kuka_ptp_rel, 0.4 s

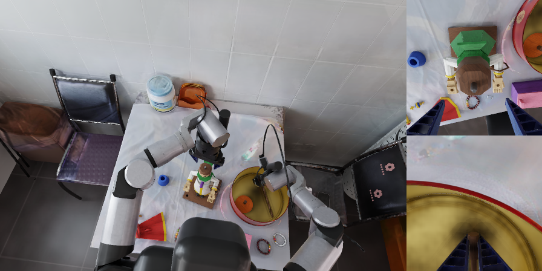R joints -67 -56 79 -70 -80 43 -76, 501 -273 29, 35 12 -93, 34 -94 0, 12. L joints -112 29 -81 -53 108 94 54, 439 12 299, 0 0 -100, -26 -97 0, 75. Camera 28 0 1264, 49 3 -87, 11 -99 2

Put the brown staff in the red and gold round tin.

R: PTP_REL {A1 0.41, A2 1.09, A3 0.12, A4 1.58, A5 0.01, A6 -0.70, A7 -0.60}
R: GRIP(26.2)
L: PTP_REL {A1 -1.83, A2 0.36, A3 -4.15, A4 -0.07, A5 3.82, A6 -1.92, A7 0.77}
L: GRIP(74.5)
